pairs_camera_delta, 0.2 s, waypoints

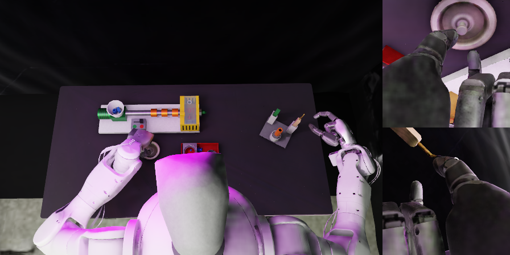R 474 -23 1164, -74 -31 60, -55 79 -27, 29, tips -50 -74 200, -47 -111 199, -28 -77 98, -6 -78 91, 12 -85 82. L -177 82 1265, 1 35 94, 0 -94 35, 25, tips -46 80 195, -45 112 195, -26 79 99, -6 81 93, 13 86 83. Camera 1262, 0 -35 -94

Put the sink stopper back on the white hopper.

R: grip=+1 thumb thumb_x=+0 thumb_y=+0 thumb_z=+0 index index_x=+0 index_y=+0 index_z=+0 little little_x=+0 little_y=+0 little_z=+0 | L: position x=+2 y=+3 z=+1 rotation rx=+0.0 ry=+0.1 rz=+0.1 grip=+3 thumb thumb_x=+0 thumb_y=+0 thumb_z=+0 index index_x=+0 index_y=+0 index_z=+0 middle middle_x=+0 middle_y=+0 middle_z=+0 ring ring_x=+0 ring_y=+0 ring_z=+0 little little_x=+0 little_y=+0 little_z=+0
